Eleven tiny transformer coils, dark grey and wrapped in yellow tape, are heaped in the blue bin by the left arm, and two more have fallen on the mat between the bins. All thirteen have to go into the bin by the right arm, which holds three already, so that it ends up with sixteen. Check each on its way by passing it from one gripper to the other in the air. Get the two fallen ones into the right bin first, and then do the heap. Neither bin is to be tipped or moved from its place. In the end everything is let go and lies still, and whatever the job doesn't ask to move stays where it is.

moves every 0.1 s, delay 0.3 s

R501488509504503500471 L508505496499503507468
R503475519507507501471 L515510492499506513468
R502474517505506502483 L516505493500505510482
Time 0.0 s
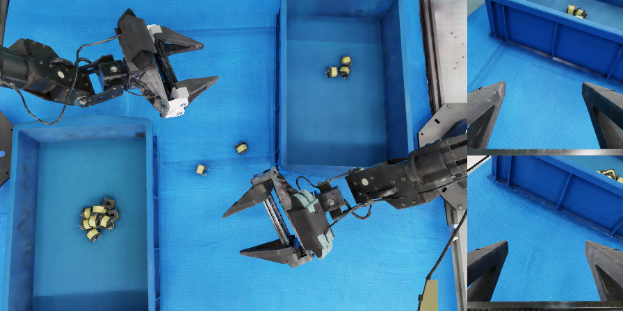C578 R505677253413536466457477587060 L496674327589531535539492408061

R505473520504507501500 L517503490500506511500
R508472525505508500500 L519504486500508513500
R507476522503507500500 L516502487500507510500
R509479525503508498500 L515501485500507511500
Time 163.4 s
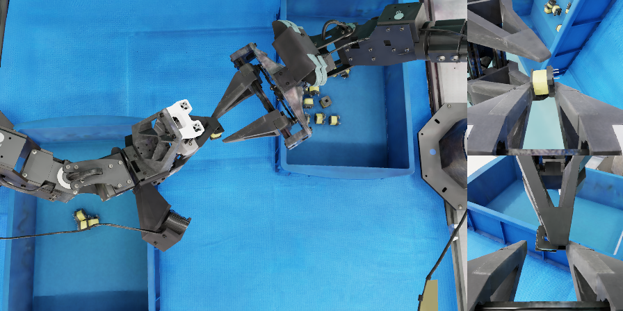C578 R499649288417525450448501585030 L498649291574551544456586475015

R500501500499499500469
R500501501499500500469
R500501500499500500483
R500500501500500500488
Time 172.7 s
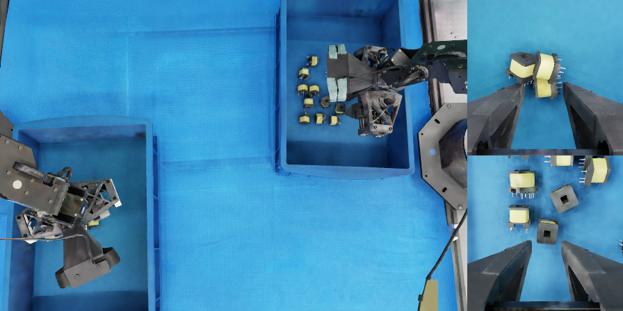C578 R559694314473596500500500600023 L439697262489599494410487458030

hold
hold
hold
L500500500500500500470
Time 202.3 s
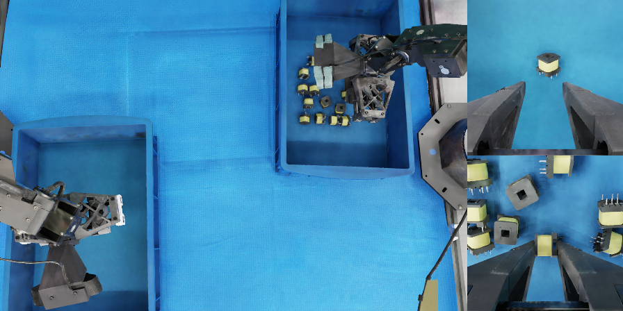C578 R562699321486599500501500600015 L445688259500600500402500481029

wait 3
R500500500500500500514 L499503500
R501500500500500500510 L499506500
R500500500500500500507 L500508499
L501505499
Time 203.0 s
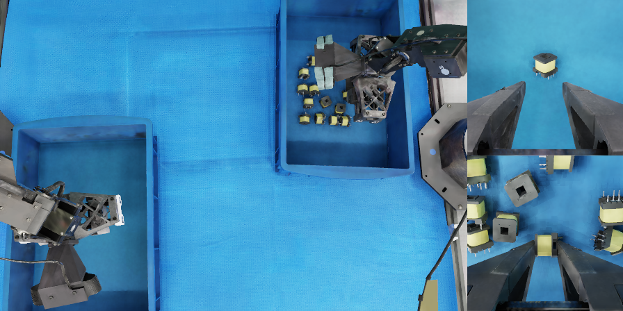C578 R562699321486599500501500600016 L445688259500600500402500481029

L500505499
L500506500
L500508500
L500506499
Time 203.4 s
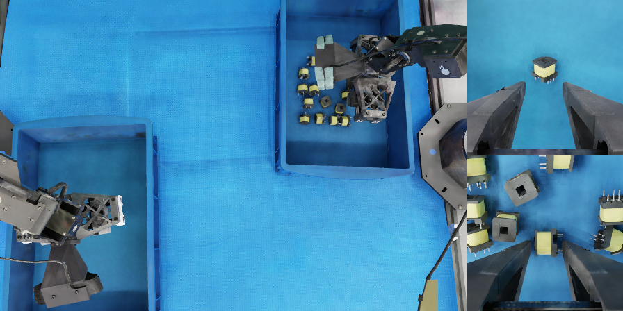C578 R563699321486599500501500600024 L445690259500600500402500481029

R500497500 L501506499
R500495500 L500507499
R500493500 L500508500
R499494501 L500506499
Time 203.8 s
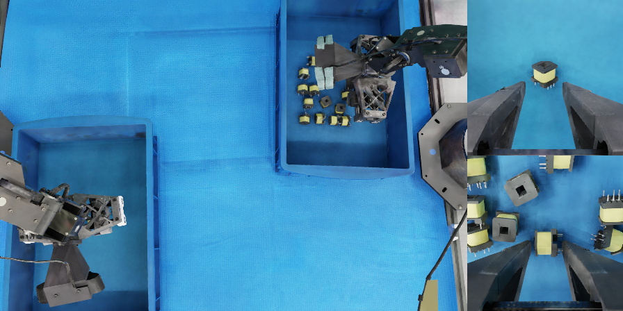C578 R563699321486599500501500600024 L445693259500600500402500481029

R498493501 L500506499
R498492502 L500506499
R497490502 L500508500
R496492503 L500506500
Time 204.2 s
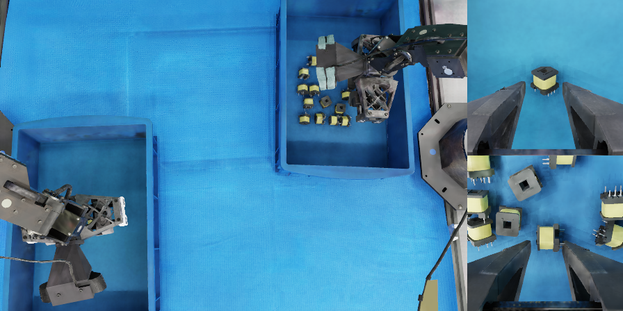C578 R563698321487599500500500600024 L445695259500600500402500481029

R496494503 L500503499
R495495504
R495495504
R495495504
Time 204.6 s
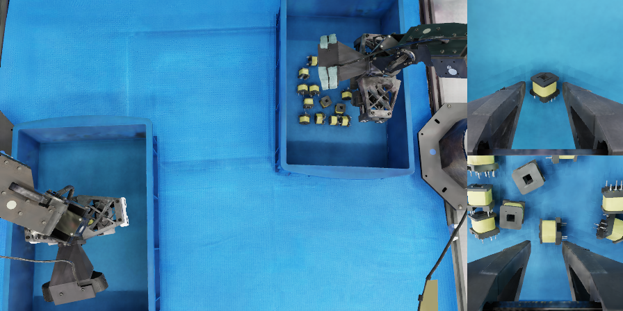C578 R564697320488599500500500600024 L445697259500600500402500481029

R495495504
R496497503
R497499501
R499500500
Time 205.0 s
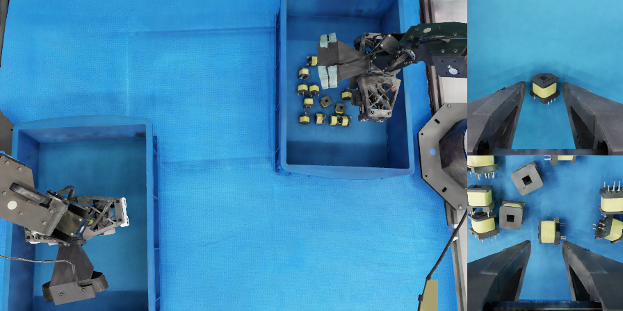C578 R563696321487599500500500600024 L445698259500600500402500481029

hold
hold
L500499500499500500471
L500499500499500500471
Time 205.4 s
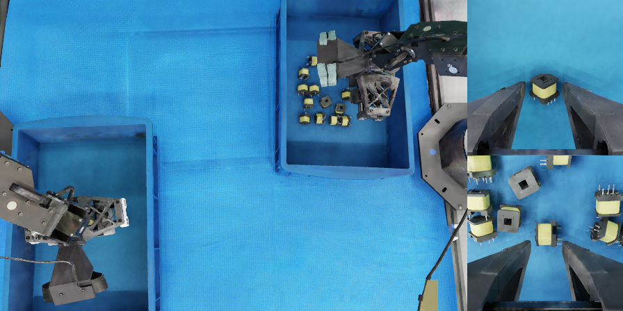C578 R563695321486599500501500600024 L445698259500600500402500481029

L500499501500500500485
L500500500500500500488
L500500500500500500488
L500500500500500500488
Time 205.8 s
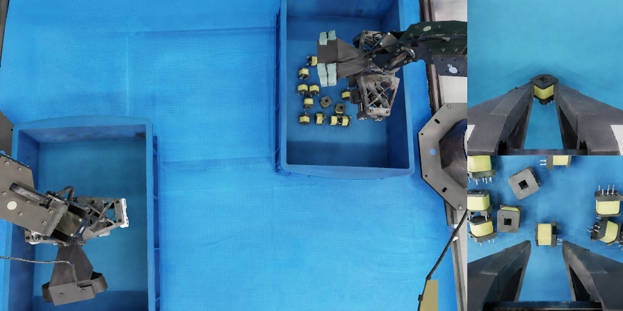C578 R563695321486599500501500600024 L445697259500600500402500482013

R489487495498497506507 L503487502501499498490
R479473491497495512507 L505473503501498496490
R470468488496493517500 L514464507503496489490
R466471486495492519500 L522461509505495483490
R465475484494492520500 L529462511506495480490
R465476484494493520500 L532465512507496480490
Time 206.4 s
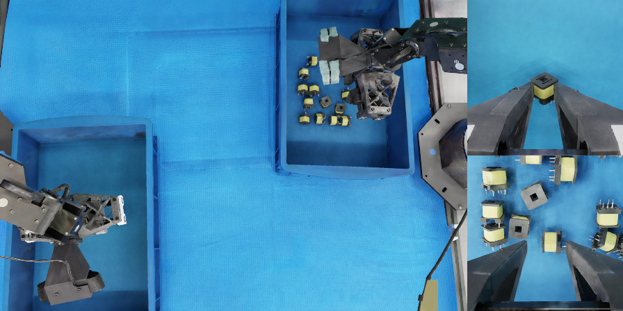C578 R557689319475597497495502600030 L445691261504600502402504479013

R476483490496496514500 L524476509505497486490
R475483489496496514500 L526478510504497486490
R470481487496494517500 L531476512505496484490
R476485490497496513500 L526480509504497487490
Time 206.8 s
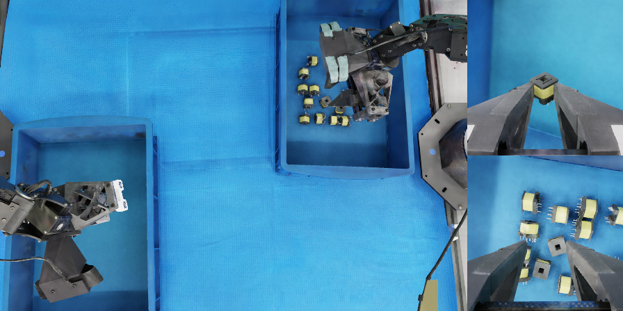C578 R546682314456589487485507599030 L453681266523597511407525474013

R475484489496495513500 L528479510504497486490
R470482486495493516500 L533476514505495483490
R476486487496494513500 L528480511503496486490
R475485487495495513500 L530479513504496485490
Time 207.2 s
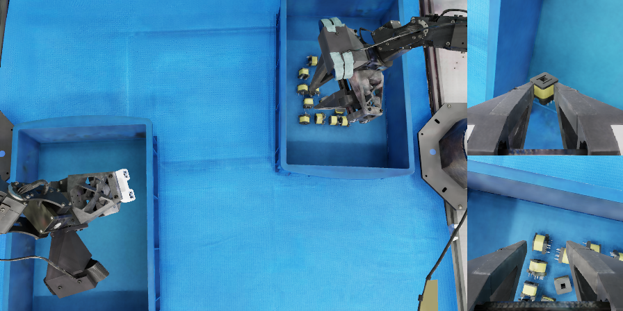C578 R538676311443580482478506597030 L460676270536592517412539473013

R471482485494493516500 L534478516505495482490
R476485487495495513500 L529480512504496485490
R475484486495494513500 L530482513504496486490
R471480484495493516500 L535480516505495484490
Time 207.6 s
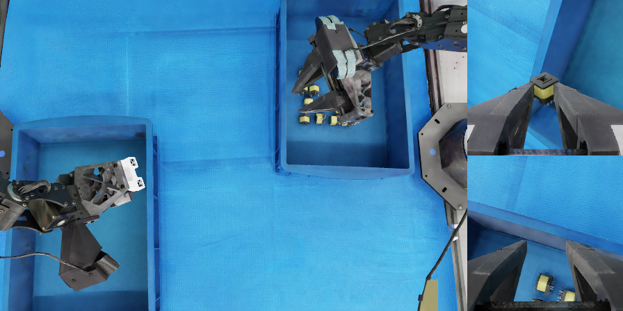C578 R529671307432568473469506595030 L469670275550583525422555471013

R477484486495494513500 L528485513504496487490
R476482486494494514500 L529483514505496486490
R472478485495493517500 L534480515506496484490
R478483487496494513500 L528484513505496487490
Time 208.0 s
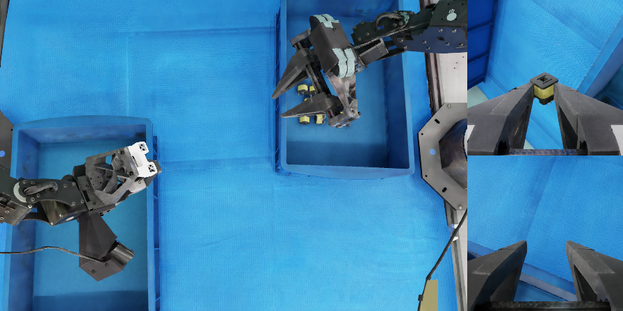C578 R521666303424555466462505592030 L477665280561573532433568471013

R478480486495494513500 L529482514505496486490
R477478486495493515500 L530480514505496485490
R479480487495494514500 L526481513505496487490
R477470487496495511500 L529471516503498492490
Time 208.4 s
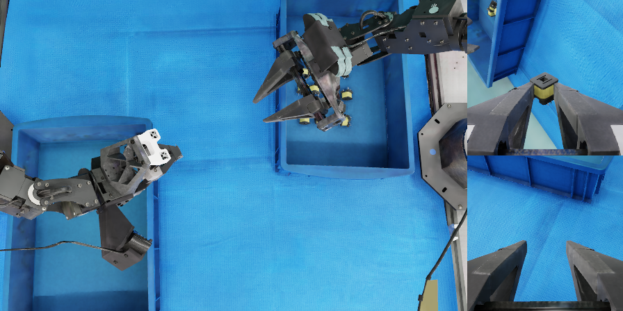C578 R512660299419539457454502589030 L487660284570559539447581473013

R474457486497495510500 L534461518502499495490
R481466488498496507500 L527468515500498496490
R492481491499497504500 L515483509499498497490
R498491495 L507493502
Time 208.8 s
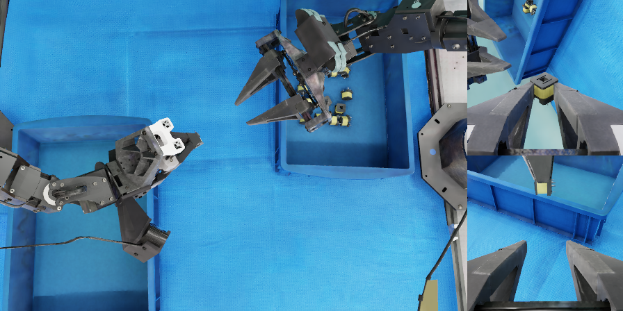C578 R505652296417529452450500587030 L494653289574552543454585476013

R499492496 L506495499
R499492496 L506494499
R500493496 L505495500
R500493497 L504496500
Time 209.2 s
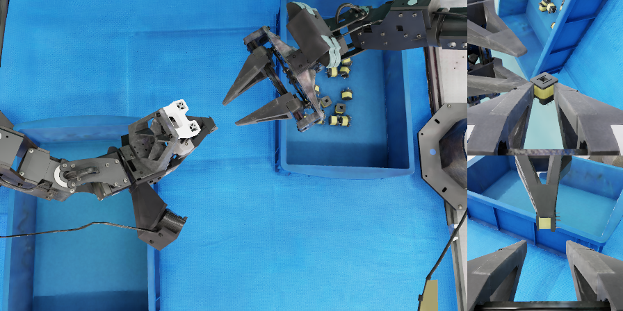C578 R503649295417527451449500586030 L497650291574552543455586474013

R500495497 L502497500
R500497498 L502499500
hold
hold
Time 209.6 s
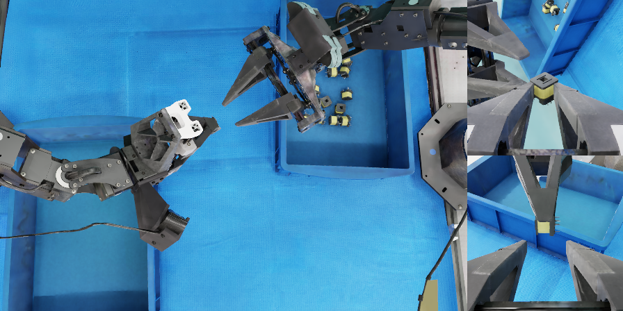C578 R503647294417526450448499585030 L498649291574551543456586475013

hold
hold
R495503497
R491504495
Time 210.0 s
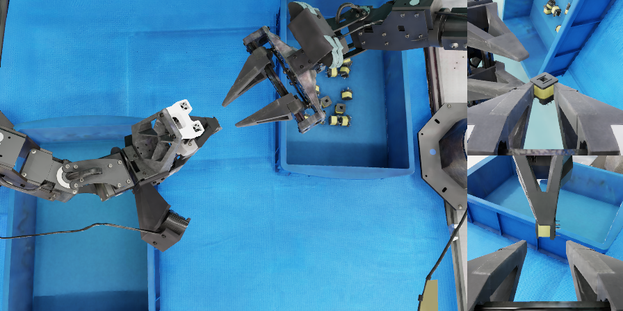C578 R503647294417525450448499585030 L498649291574551543456586475013

R489505493
R492507495
R493508497
R493507498
R492508497
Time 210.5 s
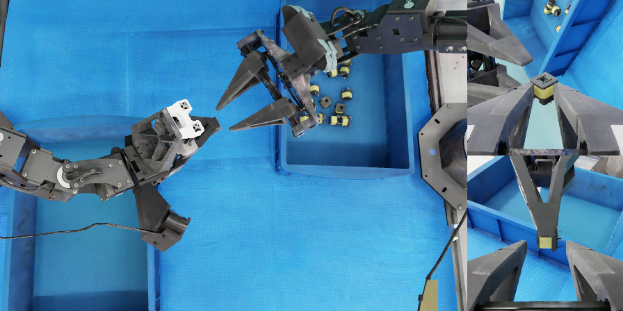C578 R500646292417524450448500585030 L498649291574551543456586474013

R492507497
R492507497
R494507498
R497507499
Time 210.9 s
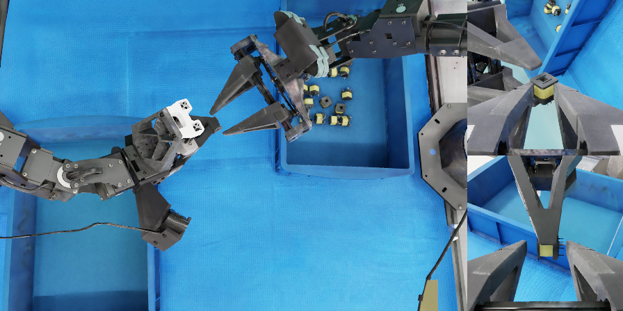C578 R498647291417524450448500585030 L498649291574551543456586474013

R499506500
R499506501
R499506501
R499506501
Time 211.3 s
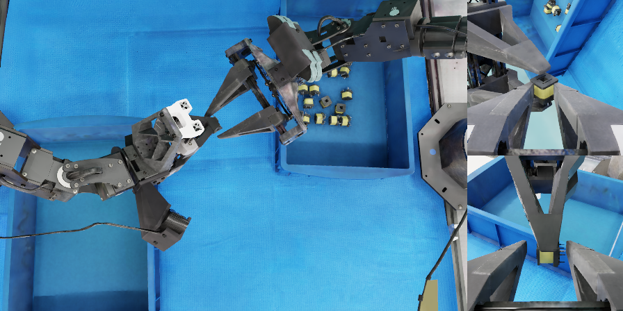C578 R497648290417524450448500586030 L498649291574551543456586474013

R499504501
R500502501
hold
hold
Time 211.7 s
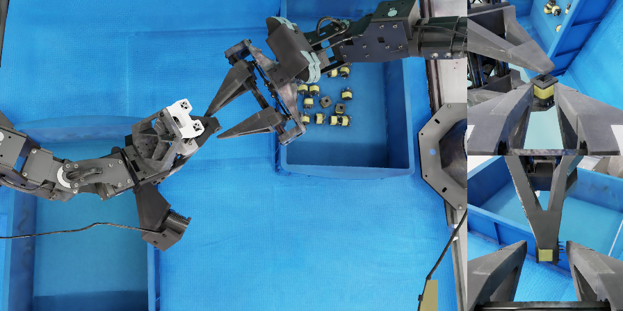C578 R497649290417525450448499586030 L498649291574551543456586474013

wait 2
R500500500500500500469
R500500500500500500469
R500500500500501500483
R500500499500500500486
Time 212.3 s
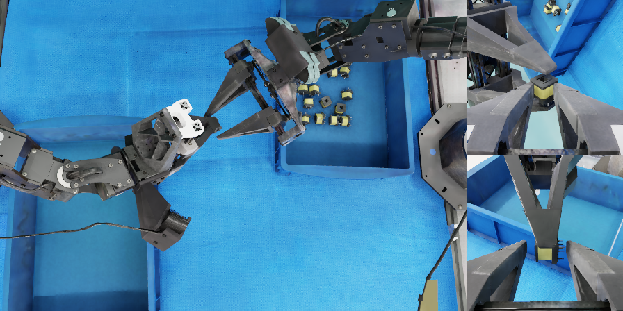C578 R497649290417525450448499585017 L498649291574551543456586474013

R500500500500500500486
R500500500500500500486
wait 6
L500500500500500500517
L499499500500500500517
L500499500500500500514
hold
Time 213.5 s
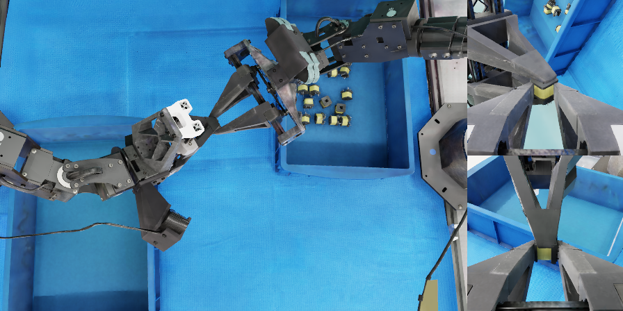C578 R497649290417525450448499586015 L498649291574551543456586474016

hold
hold
hold
L496497498
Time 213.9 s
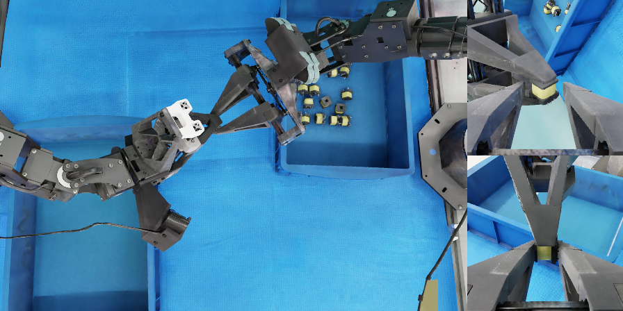C578 R497649290417525450448499586015 L498649291574551543456586474030

L492494496
R515502504501501494490 L490492494
R529505508502501488490 L490493493
R535505511503502487490 L490496493
R538510514504503486490 L489498494
R541516512504502485490 L489497494
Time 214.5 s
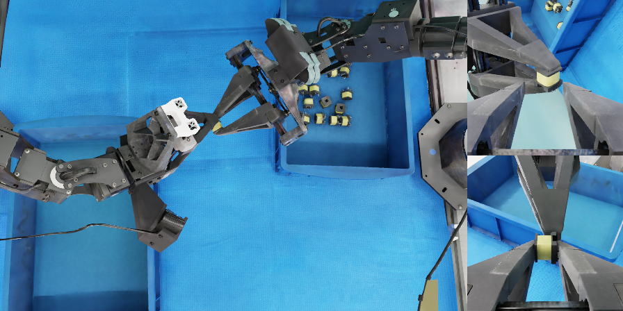C578 R500649290419531450448502585015 L497646290574551544457586473030

R538518510504502485490 L490497493
R537521509504502485490 L489498493
R538524508504502484490 L489498494
R536525508504502485490 L490498495
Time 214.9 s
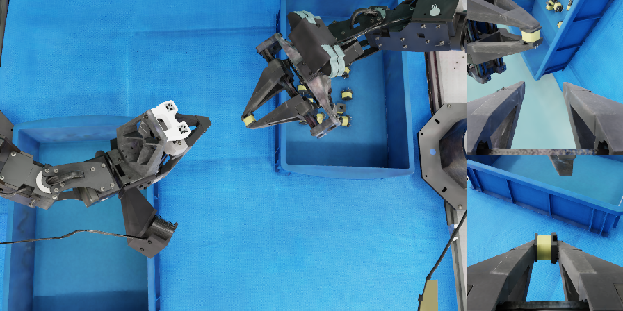C578 R514653294425547453450507587015 L494644288574550544457586473030

R535528508504502484490 L490499494
R535531508504503483490 L489499494
R532530507503503484490 L489498493
R530532507503503484490 L489499494
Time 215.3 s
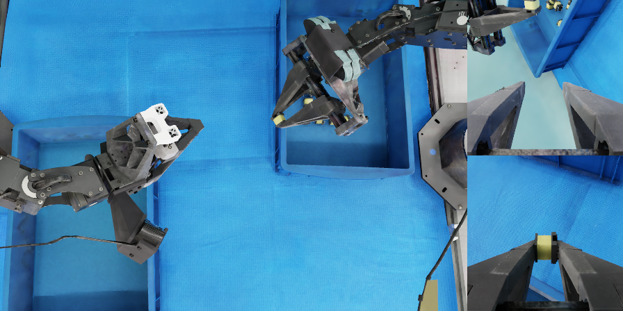C578 R524659295433560456453511587015 L492643287574550544457586473030

R529536506503502484490 L490498494
R527535506503502485490 L490499495
R524539506503503484490 L490499494
R522544505503503482490 L489499494
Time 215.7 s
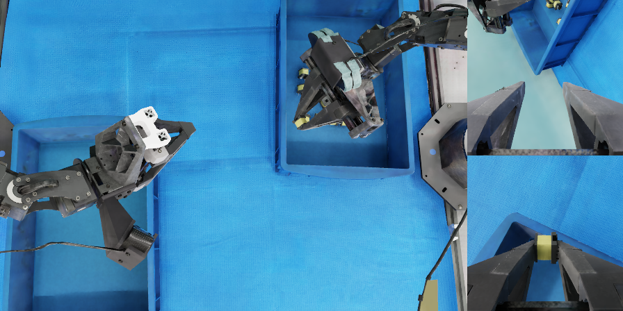C578 R534669297445574461457516589015 L489641285574550544457586473030

R520542503503502483490 L490499494
R516541501503501486490 L491499495
R512538500502501489490 L491500495
R510534499501501491490 L492501496
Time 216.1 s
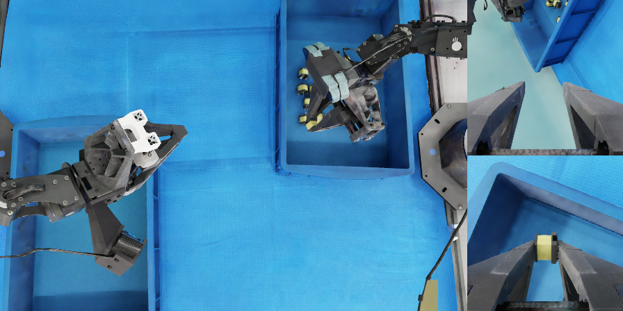C578 R540680299456583465462519591015 L486639284574550544457586473030

R510529499501501492490 L493501496
R509524499501500493490 L494501496
R508518499500500494490 L495503498
R508516499500500496490 L495502497
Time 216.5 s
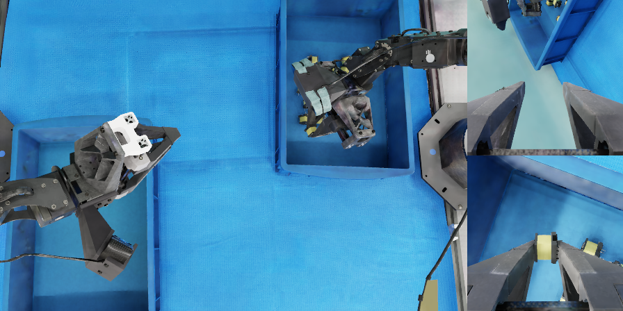C578 R541690299464587467465520592015 L485638283574551544457586473030

R506515499 L494502497
R506515499 L493502496
R507515498 L493502496
R507514498 L494502496
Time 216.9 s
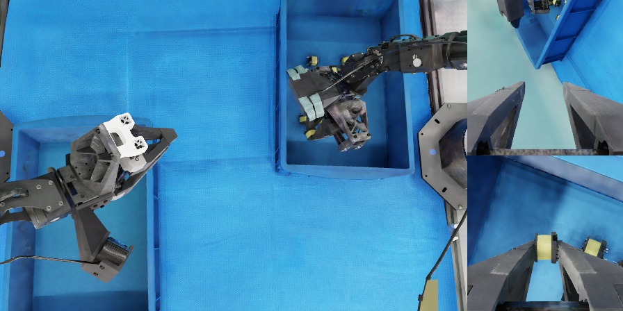C578 R542694299466588468466520592015 L484637282574551544457586473030

R507513498 L494501497
R507511498 L495502497
R507508498 L497503498
R508506498 L498504498
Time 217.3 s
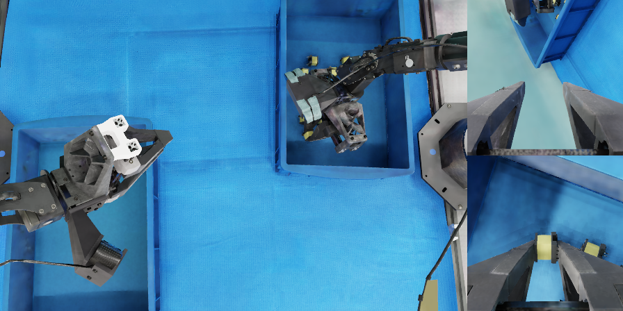C578 R542697299466588468466520592015 L482636282574551544457586473030

R508506498 L498504498
R508506498 L498504498
R507506498 L498504498
R505504499 L498504499
R504503499 L499503499
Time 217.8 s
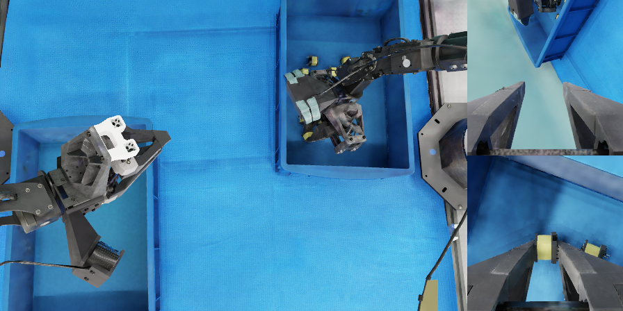C578 R542698299467589468466521592015 L482636281574551544457586473030

R503502499
hold
hold
hold
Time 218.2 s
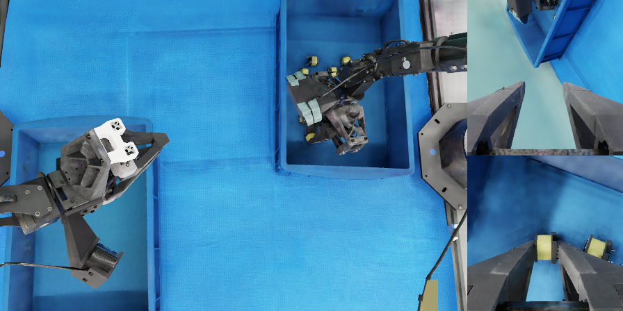C578 R543699299468589468466521592015 L481637281574551543456586474030

R501501500500501499514
R501501500500501499510
R500501500500500500507
R500501503
R500502502
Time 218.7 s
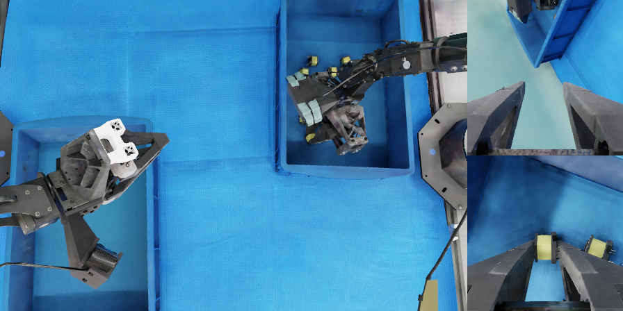C578 R543699298468589467465521591022 L481637281574551543456586474030

R500501502
R500487502
R500473502
R498455503
R495443504
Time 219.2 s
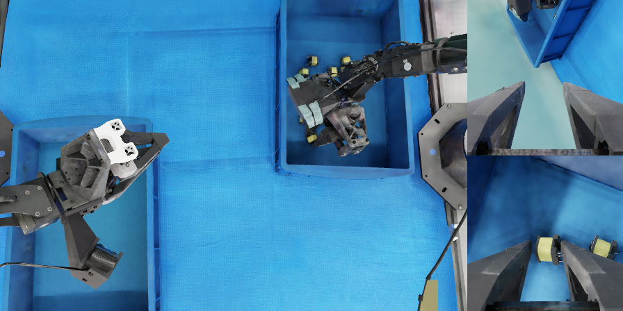C578 R544698298469589467465521591023 L481637281574551543456586474030

R494438505
R495437505
R495436505
R494436505
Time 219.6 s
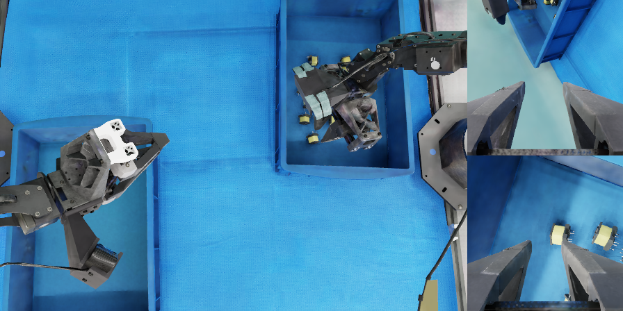C578 R545683298470589467466523591023 L481637281574551543456586474030

R495456505
R495476505
R494488505
R494491505501502502500
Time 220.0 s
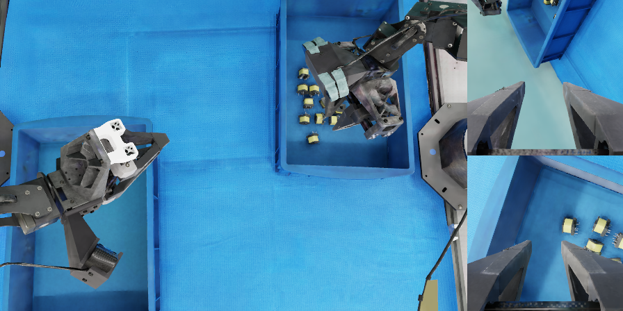C578 R545665298470590467465522591023 L481637281574551543456586474030

R494491505501502502500
R494491505500502503500
R495493504
R497496502
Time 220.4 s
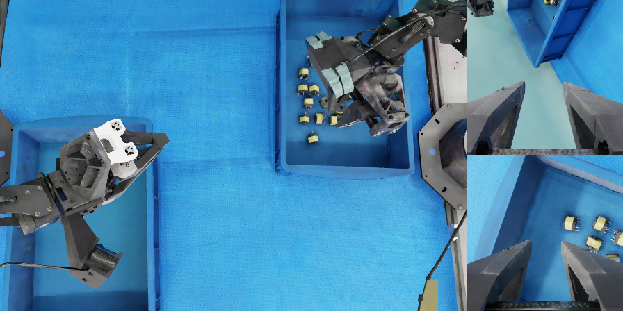C578 R545663298470590467465522591023 L481637281574551543456586474030

R498498501
hold
hold
hold
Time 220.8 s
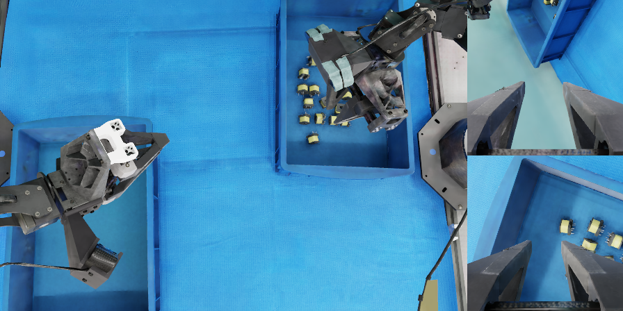C578 R544662299468589467466522592023 L481637281574551543456586474030

hold
hold
hold
hold
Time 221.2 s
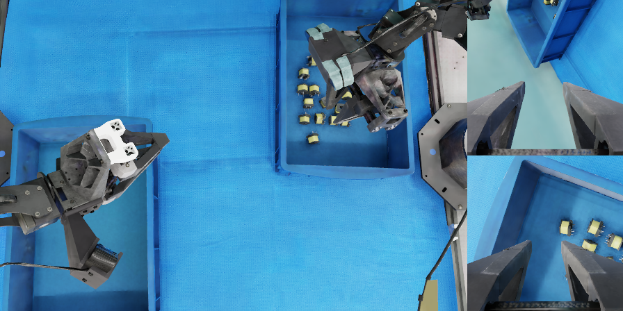C578 R543662299468589467466522592023 L481637281574551543456586474030

hold
hold
hold
hold
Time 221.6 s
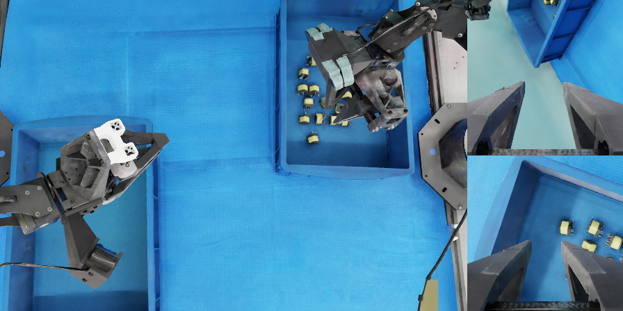C578 R543662299468589467466521592023 L481637281574551543456586474030

hold
hold
hold
hold
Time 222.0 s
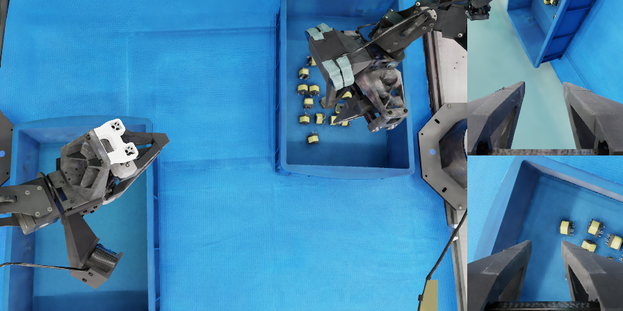C578 R543662299468589467466521592023 L481637281574551543456586474030

done
